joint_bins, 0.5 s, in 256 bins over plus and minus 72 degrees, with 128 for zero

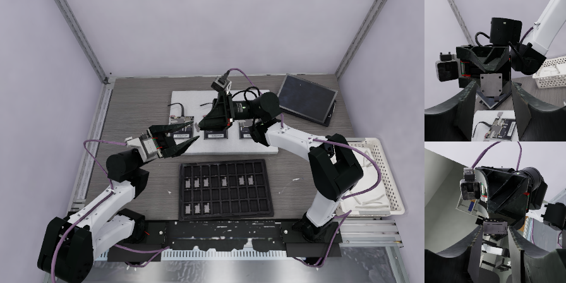R joints 34 100 65 65 -64 98, 234 60 359, -20 95 22, 28 27 -92, 28. L joints -21 56 23 74 46 -7, 211 86 363, 22 -86 46, -83 -42 -37, 41. Camera -168 15 963, 50 2 -87, 0 -100 -2

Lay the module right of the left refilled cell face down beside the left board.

128 129 128 128 128 128 49 128 127 128 127 128 128 117
